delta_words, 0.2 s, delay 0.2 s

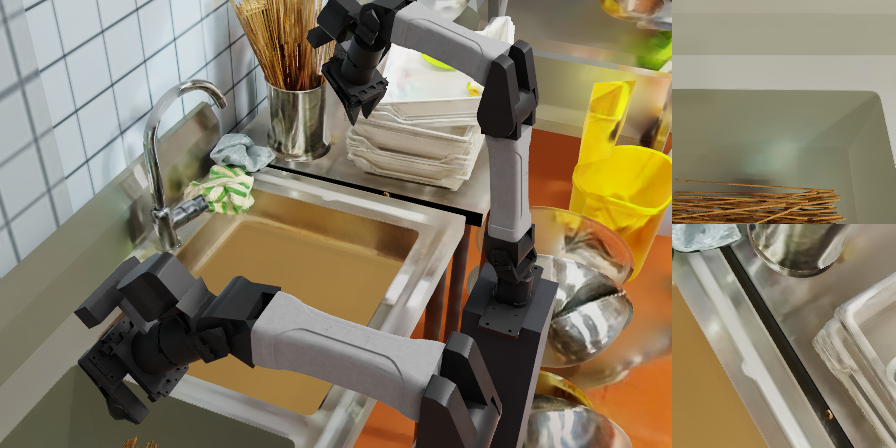R 44 790 1329, -20 86 46, 80 -13 59, 28. L -246 789 670, -70 65 31, 40 0 92, 72. Camera 1287, 0 62 79, 100 0 0

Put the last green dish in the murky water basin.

R right 89 up 44 away 106 tipaway 15 cw 5 tipright 20 open 1 L right 0 tipaway 0 open 1
